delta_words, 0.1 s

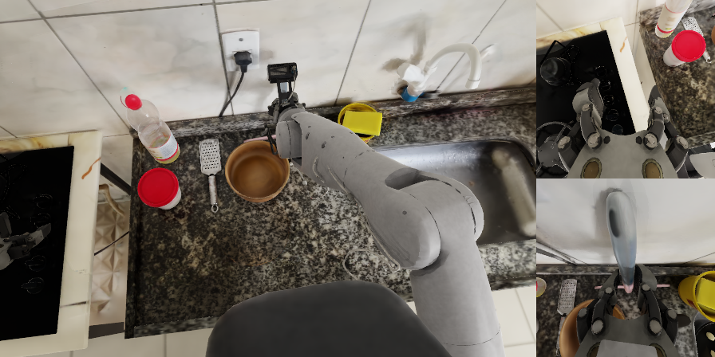R 40 743 518, -13 59 80, 99 3 13, 24. L -526 697 163, 10 65 76, 99 0 -14, 78. Camera 908, 0 93 37, 100 0 0

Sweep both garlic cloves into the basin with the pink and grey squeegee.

R right 1 up 2 near 4 open 36 L right 0 tipaway 0 open 1
